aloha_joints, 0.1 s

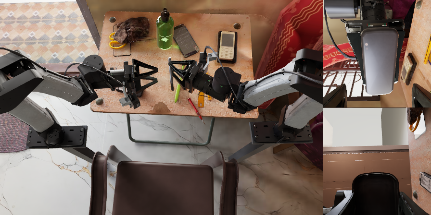R joints 69 95 25 65 12 90, 185 -19 160, 55 84 -7, -3 -7 -100, 45. L joints -53 91 20 68 33 90, 155 46 165, 8 -100 -4, -3 4 -100, 66. Camera -219 15 886, 34 1 -94, -2 -100 -2
[-0.928, 1.584, 0.347, 1.189, 0.567, 1.572, 0.67, 1.200, 1.651, 0.442, 1.136, 0.206, 1.575, 0.46]

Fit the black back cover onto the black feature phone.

[-0.933, 1.588, 0.364, 1.213, 0.554, 1.560, 0.67, 1.202, 1.636, 0.436, 1.179, 0.182, 1.570, 0.42]
